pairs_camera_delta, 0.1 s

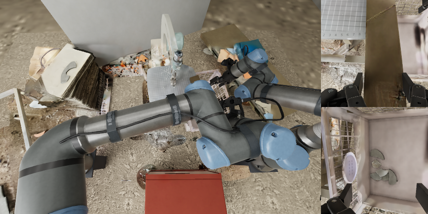R 364 -143 884, -35 32 88, 92 -4 38, 87. L 222 48 585, -10 -10 99, 98 -18 8, 56. Camera 1143, 1 -38 -92

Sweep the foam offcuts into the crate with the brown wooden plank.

R: position x=+0 y=+0 z=+0 | L: position x=+3 y=-3 z=-3 rotation rx=+0.7 ry=+0.2 rz=+0.4 grip=-40
